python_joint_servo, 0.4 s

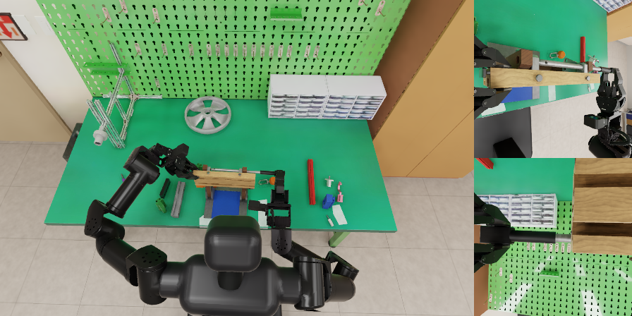R joints -8 -41 55 -127 75 63 15, 499 -189 286, 100 -3 1, -1 3 100, 27. L joints -50 54 -44 -97 23 31 -79, 485 185 285, -2 -71 -70, -100 3 -1, 28. Camera -151 -29 1428, 54 2 -84, 4 -100 0
right.servo_j([-0.144, -0.712, 0.962, -2.225, 1.317, 1.108, 0.269])
right.gripper.move(0.027)
left.servo_j([-0.866, 0.946, -0.761, -1.701, 0.409, 0.545, -1.373])
left.gripper.move(0.028)

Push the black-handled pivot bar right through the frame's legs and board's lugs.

right.servo_j([-0.160, -0.682, 0.988, -2.214, 1.352, 1.111, 0.295])
right.gripper.move(0.012)
left.gripper.move(0.015)
